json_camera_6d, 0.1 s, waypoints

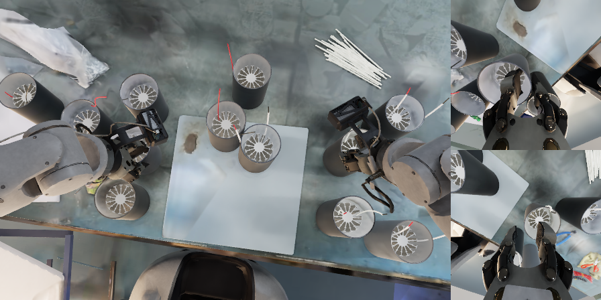R 271 3 760, -17 -10 98, 87 -49 10, 40. L -186 23 777, 29 4 96, 47 86 -18, 16. Camera 928, 0 -21 -98
{"right": {"position": [0.271, 0.003, 0.760], "rotation": [-0.470, -0.866, -0.172, 0.866, -0.490, 0.099], "gripper": 0.040}, "left": {"position": [-0.186, 0.023, 0.777], "rotation": [0.831, -0.505, -0.235, 0.474, 0.862, -0.179], "gripper": 0.016}}

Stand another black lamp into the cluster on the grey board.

{"right": {"position": [0.270, 0.005, 0.760], "rotation": [-0.470, -0.867, -0.167, 0.865, -0.490, 0.107], "gripper": 0.040}, "left": {"position": [-0.185, 0.023, 0.776], "rotation": [0.833, -0.495, -0.245, 0.461, 0.868, -0.187], "gripper": 0.000}}
